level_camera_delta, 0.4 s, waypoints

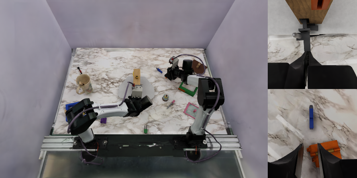R 256 906 649, -58 50 64, 74 -1 68, 29. L 15 889 402, 3 66 75, 100 0 -4, 0. Camera 951, 1 87 50, 100 -1 0

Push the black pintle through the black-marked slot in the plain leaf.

R500500500500500500501 L499495504501499500500
